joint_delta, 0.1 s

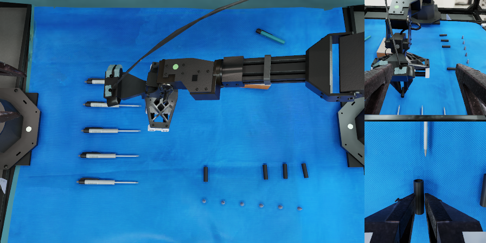R joints -6 39 -19 1 59 -6, 52 78 22, 0 17 -98, 100 -1 -1, 8. L joints 1 -89 68 -3 25 1, -5 286 289, -2 -100 -6, -100 1 4, 63. Camera -167 20 769, 24 -1 -97, 0 -100 1

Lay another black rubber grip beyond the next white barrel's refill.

R495508503499482500492
